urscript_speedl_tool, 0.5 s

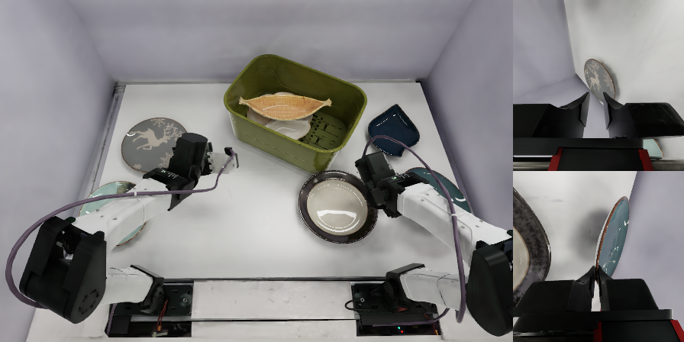R 404 766 329, 60 70 37, 70 -69 18, 6. L -196 728 469, -1 62 78, 14 78 -62, 28. Camera 854, 0 87 49, 100 0 0

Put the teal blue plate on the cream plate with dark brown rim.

speedl(in_tool([0.000, 0.000, 0.001, 0.00, 0.01, 0.00]), a=5) # right
rq_move(255) # right
speedl(in_tool([-0.122, 0.061, 0.014, 0.06, -0.16, 0.01]), a=5) # left
rq_move(177) # left
